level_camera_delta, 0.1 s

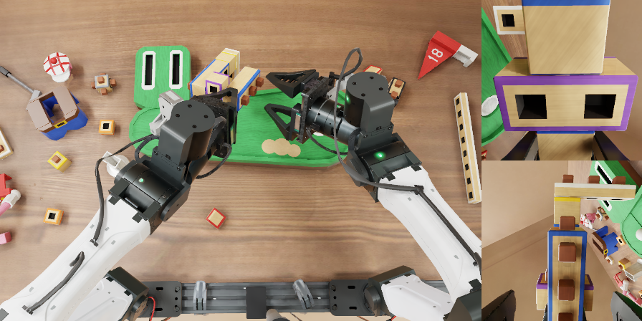R 50 660 319, -79 30 54, 0 87 -49, 63. L -21 651 300, 41 46 79, 2 -87 50, 32. Camera 907, -1 96 28, 100 1 0

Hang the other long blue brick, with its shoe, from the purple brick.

R496509510499504499501 L499498497500502498487
